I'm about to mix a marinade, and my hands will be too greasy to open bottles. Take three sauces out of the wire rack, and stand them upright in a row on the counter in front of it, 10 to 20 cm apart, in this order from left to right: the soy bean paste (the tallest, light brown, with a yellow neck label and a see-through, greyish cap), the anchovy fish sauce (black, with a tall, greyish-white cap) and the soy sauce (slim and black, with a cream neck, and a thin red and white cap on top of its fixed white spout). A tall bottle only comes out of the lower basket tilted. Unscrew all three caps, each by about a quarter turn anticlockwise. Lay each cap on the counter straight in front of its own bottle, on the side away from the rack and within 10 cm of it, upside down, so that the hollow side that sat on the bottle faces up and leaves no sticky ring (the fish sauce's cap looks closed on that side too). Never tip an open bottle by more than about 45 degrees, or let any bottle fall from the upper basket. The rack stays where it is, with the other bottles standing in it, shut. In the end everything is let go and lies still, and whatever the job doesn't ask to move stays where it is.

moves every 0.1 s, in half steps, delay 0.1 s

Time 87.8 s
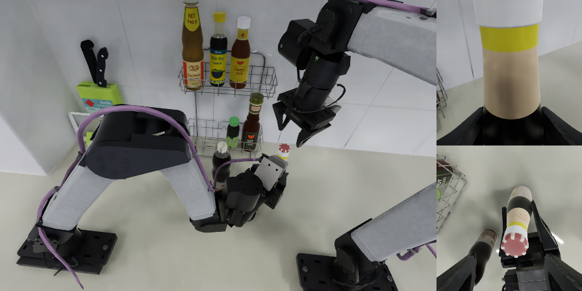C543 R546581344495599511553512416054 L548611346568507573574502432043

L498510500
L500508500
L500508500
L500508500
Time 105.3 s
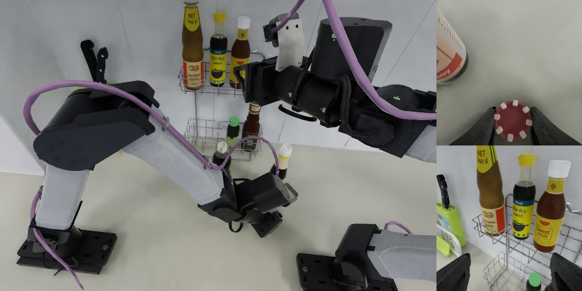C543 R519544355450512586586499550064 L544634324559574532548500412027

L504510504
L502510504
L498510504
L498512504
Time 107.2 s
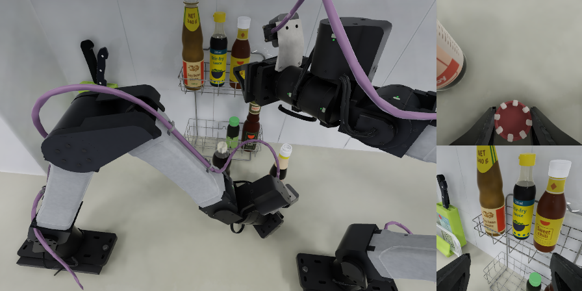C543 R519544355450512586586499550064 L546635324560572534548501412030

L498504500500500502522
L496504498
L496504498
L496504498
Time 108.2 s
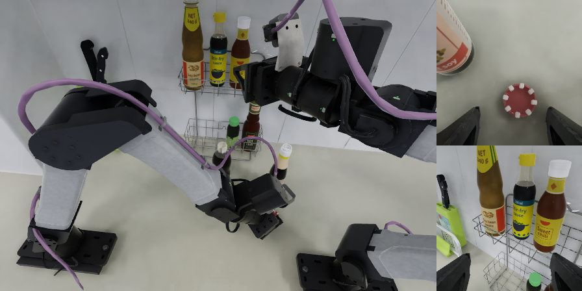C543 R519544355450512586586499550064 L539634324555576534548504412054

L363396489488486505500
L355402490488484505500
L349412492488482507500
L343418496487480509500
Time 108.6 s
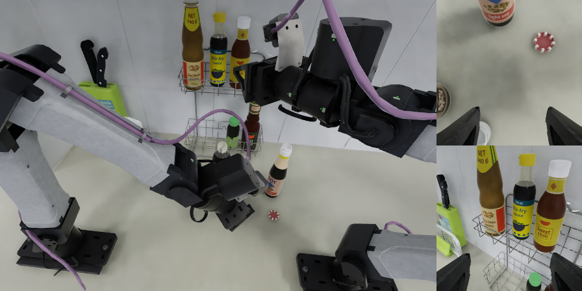C543 R519544355450512586586499550064 L518620322548581533552504415054

L344418508489476509500
L345416522490474507500
R490500505500504500500 L346414540494468504500
R482500507500508500500 L349416550496466502500
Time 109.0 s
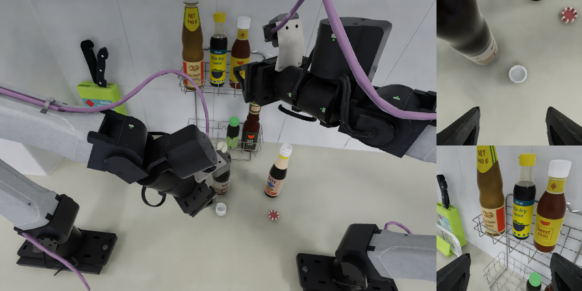C543 R518544355450512586586499550064 L495606324542584535560503420054

R457500521502522500500 L355414556500466500500
R444496532504534504500 L362408561502466498500
R423492547506550506500 L372396561504468494500
R420488559509564507500 L376392558505472492500
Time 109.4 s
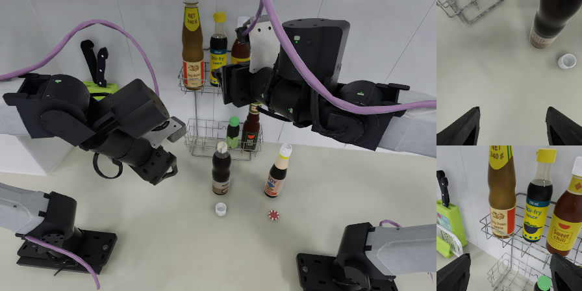C543 R507547357455515588589496546064 L473593335532585543576504435054

R428480561511568511500 L377396554506476494500
R444478556513568511500 L379398550506480494500
R469478544511560511500 L393406543506484494500
R478480534509552511500 L408410536507490491500
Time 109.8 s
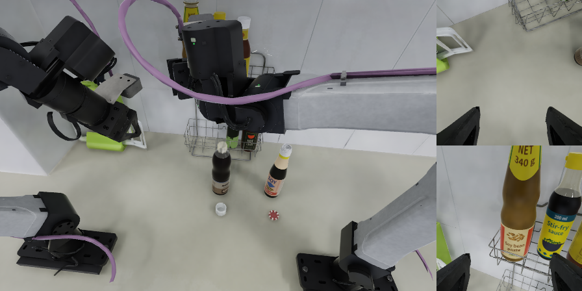C543 R489547365478511597597494522064 L451577347522583551590503456054

R493488522507540508500 L434424526509500491500
R501496516504532506500 L451434521509504491500
R509504509502522502500 L477450514510510493500
R510506505500514500500 L493458509512510493500
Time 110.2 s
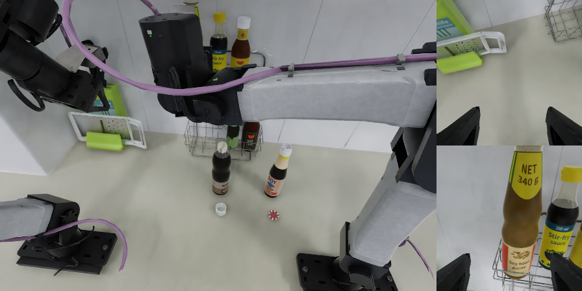C543 R485544369495506600600498505064 L436568354517583553594502467054

R510508501500508500500 L504464502514512493500
R506508502500506500500 L508468499514508493500
R504508502 L508470499514506493500
R504510502 L510470501514506493500
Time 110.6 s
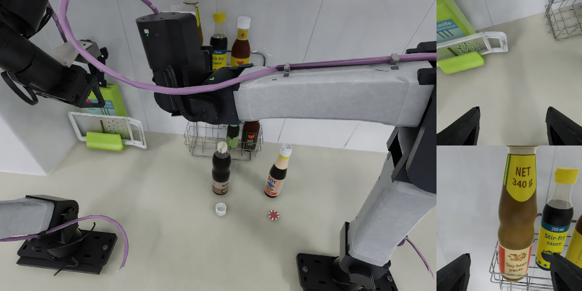C543 R486543369498506600600499502064 L434567354518584552593502464054

R504510502 L508470501516504493500
R502510502 L508470503516504493500
R500510500 L506474506514502493500
R498510500 L505478508512502495500
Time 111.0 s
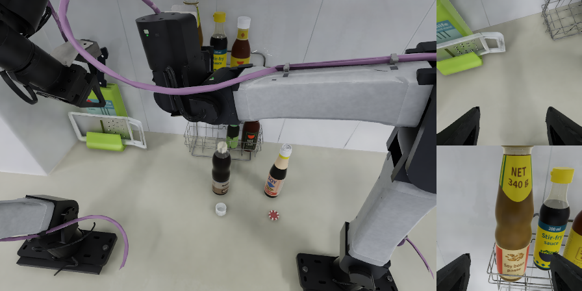C543 R486544369500506600600499500064 L435566354520583551593501463054

R500508500 L502482506510500495500
R500506500 L502490504508500497500
L500496502
hold
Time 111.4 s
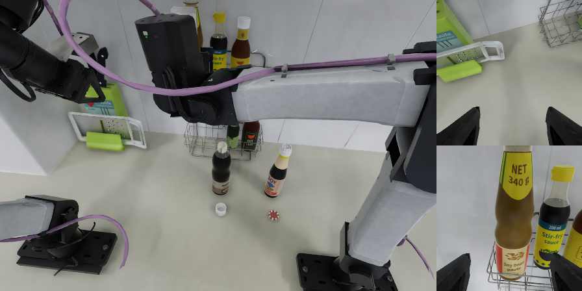C543 R486544369500506600600499500064 L436563354522580556593501462054

R500504500 L500506502
L500506500
L500506500
L500506498
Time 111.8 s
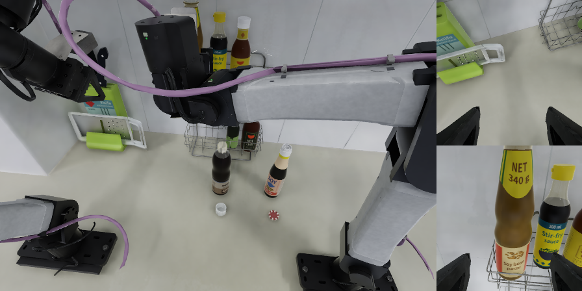C543 R486545369500506600600498500064 L436562355522579557593501462054

L498506498
L498506498
L500506498
L500504500
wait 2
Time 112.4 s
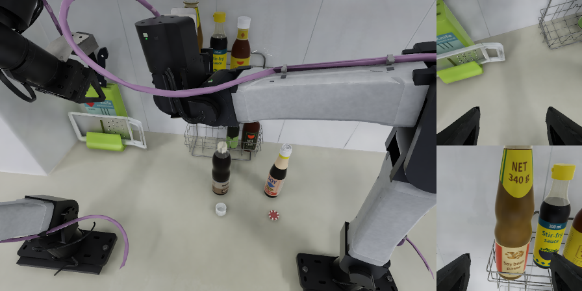C543 R486545369500506600600498500064 L436563355522580556593501462054

hold
R501500512500500500506
R504498524500500500506
R505498548500500500507
R505496570
R503492580
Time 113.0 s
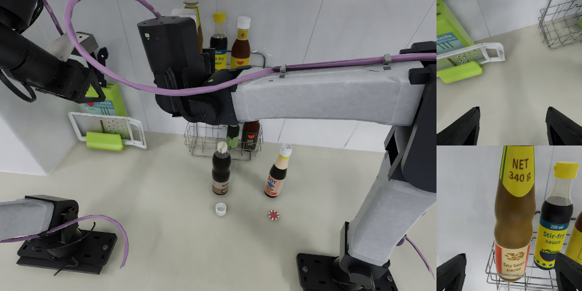C543 R487546372500507600600498500071 L436563355522580556593501462054

R499484574
R492478565502494502500
R490476561502494504500
R491478551502494502500
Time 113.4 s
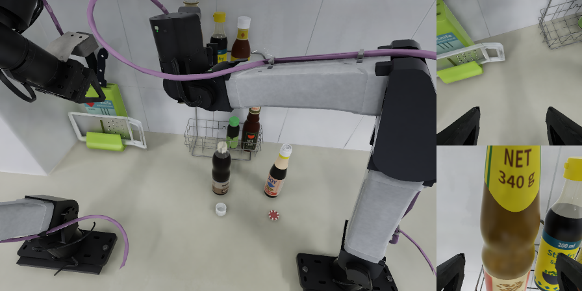C543 R488547384501508600600497499072 L436563355522580556593501462054

R495484542
R496488524
R495488514
R497488508
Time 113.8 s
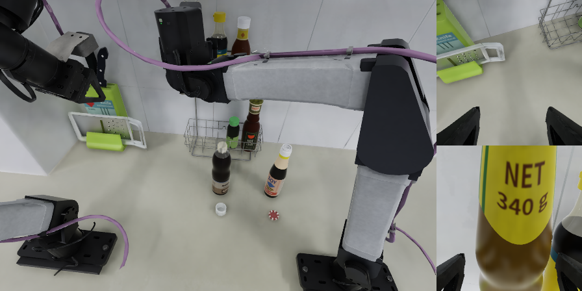C543 R487546389500508600600498501072 L436563355522580556593501462054

R497486508
R499486508
R501488508
R502494506
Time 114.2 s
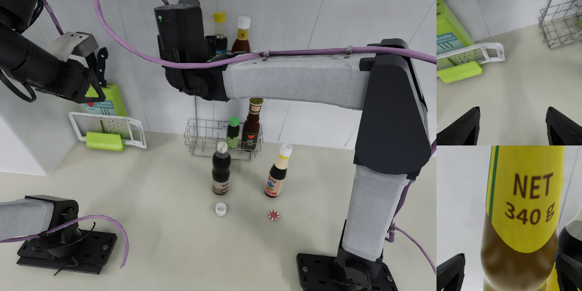C543 R486545390499507600600498502072 L436563355522580556593501462054

hold
hold
hold
hold
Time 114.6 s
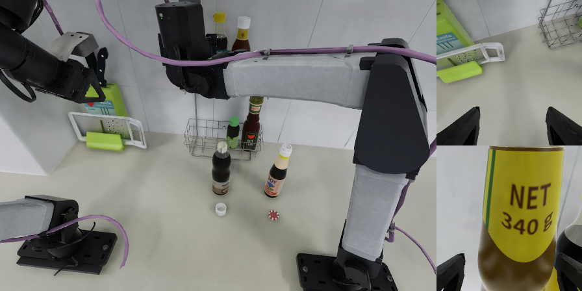C543 R487545390499507600600498501072 L436563355522580556593501462054

hold
hold
R500498500502502502462
R500500500500502502462
R498500500500500502479
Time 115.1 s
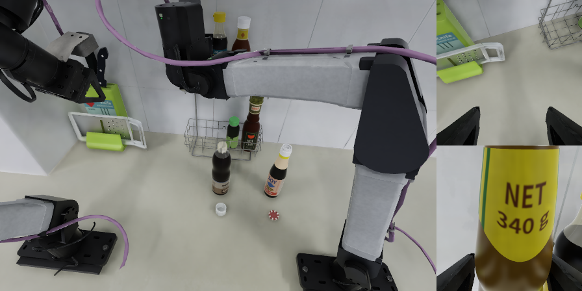C543 R487545390499507600600498501054 L436563355522580556593501462054

R498500498500500502482
R498500498500500502482
R498500498500500502482
R498486502
R500472506
R501438510
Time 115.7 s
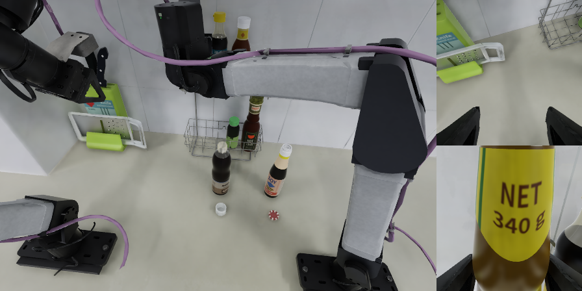C543 R486545391499508600600497501053 L436563355522580556593501462054

R505404512
R509378509505500508490
R516358501509500513490
R520372493511500515490
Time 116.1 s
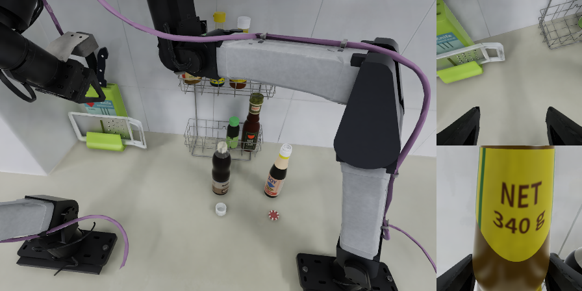C543 R484539394499512599600491502053 L436563355522580556593501462054

R519398491511502513490
R516434493509502511490
R512454495509502509490
R514460495509502511490
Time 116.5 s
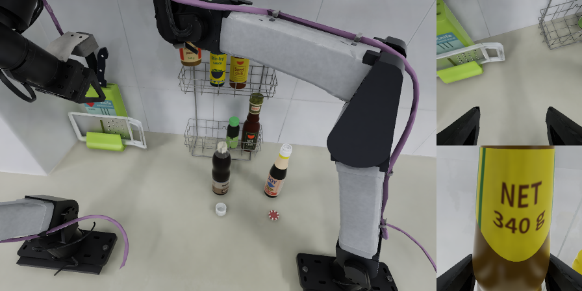C543 R485529393499511599600493502053 L436563355522580556593501462054

R516452493511502513490
R518444493511502517490
R518442493513502517490
R518442493513502517490
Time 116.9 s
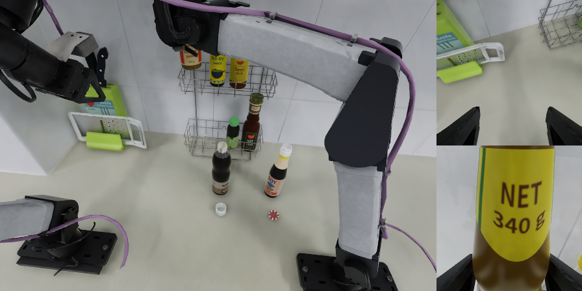C543 R484531394499513599600490502053 L436563355522580556593501462054

R516444493513502517490
R516448493511502515490
R518454493509502511490
R517462491507502510490
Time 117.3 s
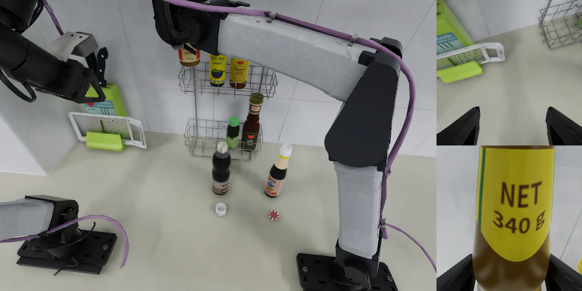C543 R484529394498510599600494502053 L436563355522580556593501462054

R516470493504502506490
R510482495
R504496500
R498510502
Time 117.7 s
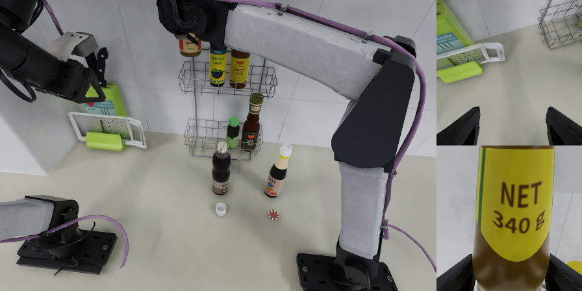C543 R487522393499506600600499501053 L436563355522580556593501462054

R494518502
R494518502
R494518502
R494516502
R494516502
R494516502
R494516502
R494514502
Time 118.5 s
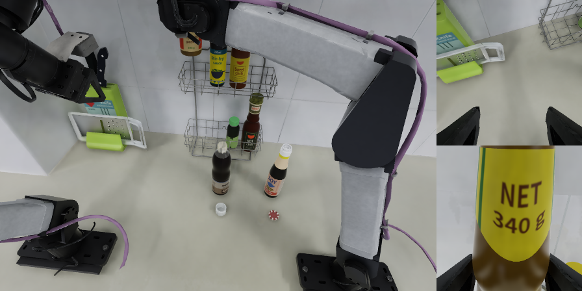C543 R487522393499506600600499501053 L436563355522580556593501462054

R494512502
R494512502
R496510502
R494510502
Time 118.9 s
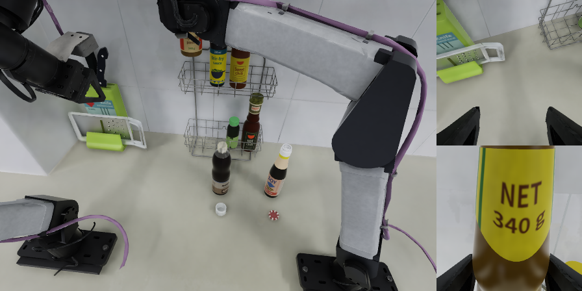C543 R487522392499507600600498501053 L436563355522580556593501462054

R494510502
R493506490
R492502476
R492496440500496498490
R492486406500492500490
R491474362502480504490
R501450334505470510490
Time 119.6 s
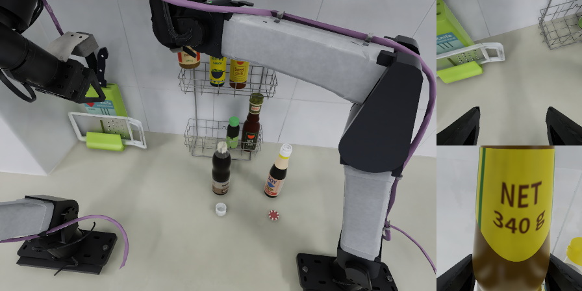C543 R483529385496510599600492504053 L436563355522580556593501462054

R503470341505466516490 L504502498500514506500
R499498362505464520490 L510502497503526514500
R478558411503466516490 L518502497508552526500
R455606451499466512490 L528502494512574533500
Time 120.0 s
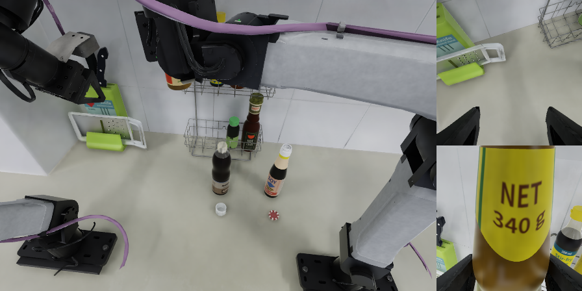C543 R481530359476510597597493524053 L436563354522580556590505457054

R438630474497466510490 L534502494513590539500
R432628474497464512490 L540500493515598541500
R436616476499466518490 L542496491515602543500
R439616480499470522490 L541494489517604543500
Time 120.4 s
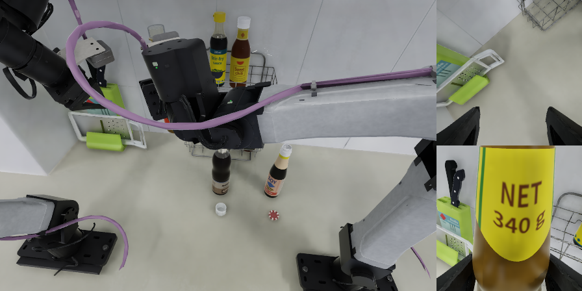C543 R476556355463517592592489538053 L439565354527582550566522428054

R449622481501476522490 L541494487517604543500
R457624485503480522490 L539496487517604541500
R467616488504486524490 L537498487517604541500
R475604492506490526490 L535498488515602541500
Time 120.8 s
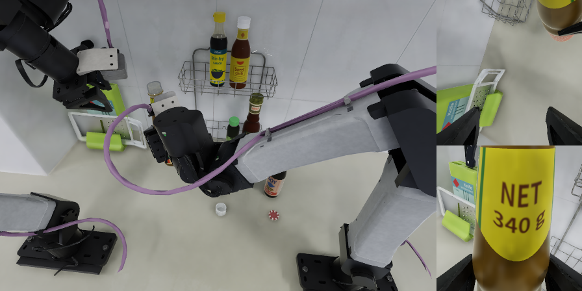C543 R472580353455520587588490547053 L444565354530585543524536410054

R480576493508494528490 L535500486515602541500
R482556495508496528490 L531498484515600543500
R484530497508496528490 L529500484513596543500
R486514495508496526490 L529504486511594543500
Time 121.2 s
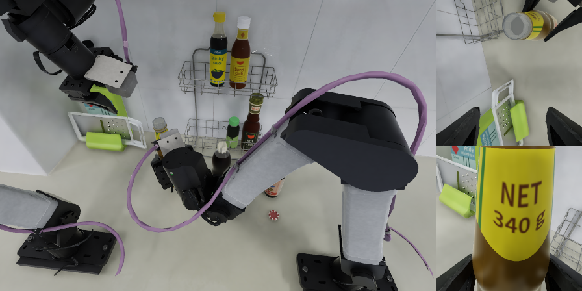C543 R471603352453521586586490549053 L450566354532589533472542414054

R488502495506496524490 L535508486507588544500
R492508495503496516490 L539512485505582544500
R493508492503496510490 L551516483497570540500
R495508492501496508490 L557520484493558539500
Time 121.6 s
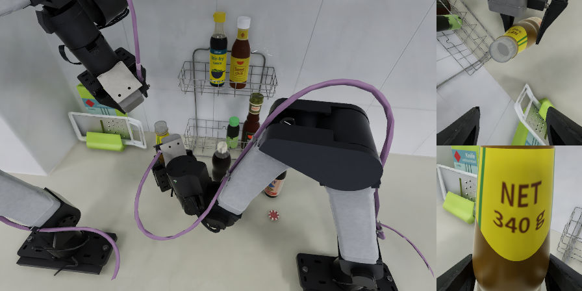C543 R469605353452514586587496549053 L458567353525594523426534442054

R497508492 L551526485488540533500
R497508492 L543532485486530529500
R495508492 L517528487487516521500
R495508492 L501524490489508515500
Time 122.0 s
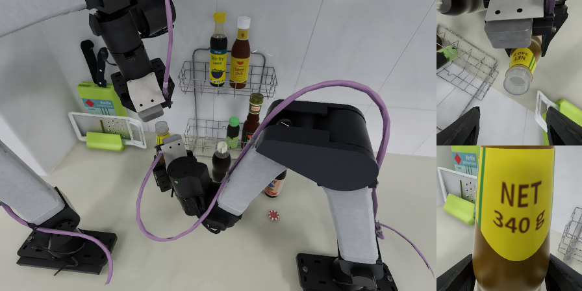C543 R469606353451513586587497549053 L469572352516598515411520460054

R495508492 L491512489493504511500
R498508494 L489508489493504509500
R498508494 L489508489493504509500
R498508496 L491508487493504509500
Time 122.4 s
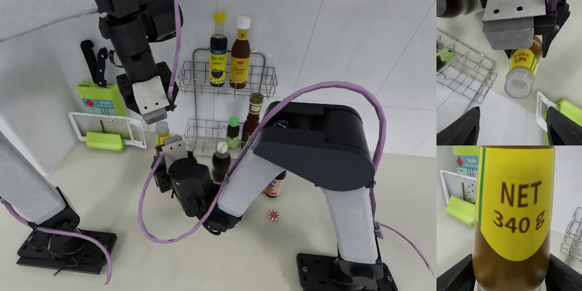C543 R469605352450511586587499550053 L470573352513598514410518461054

R498508498 L491508487492504507500
R500506498 L491508487492504507500
R500506500 L493508488492502507500
R500506500 L495508492494502504500
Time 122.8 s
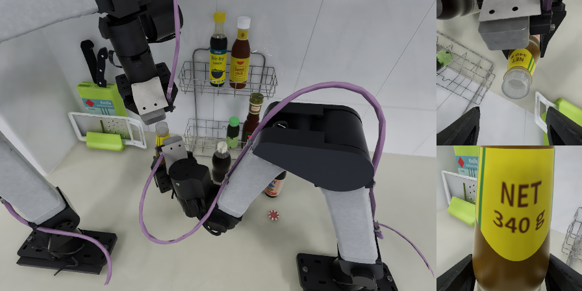C543 R469605352450511586586500550053 L469573352512598513409516461054

R500506500 L498504494
R500506500
R500506500
R502506500
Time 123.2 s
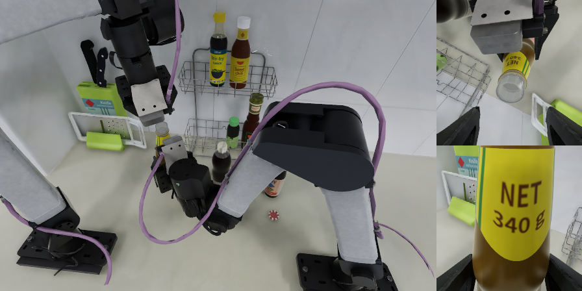C543 R469605352450511586586500550053 L468574351510599511409513462054

R500506500
R500506500 L506508502496500502500
R500506500 L508516503494500504500
R500506500 L510520505492500505500
R500506500 L511520507492500505500
R500506500 L508512505
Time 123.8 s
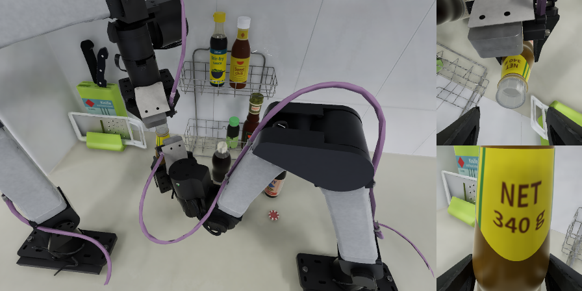C543 R469605352450511586586500550053 L469576351507599508408510462054

R500506500 L506506504
R502506500 L506510502496500502500
R500506500 L504520502494500504500
R500506500 L504528502492498507500
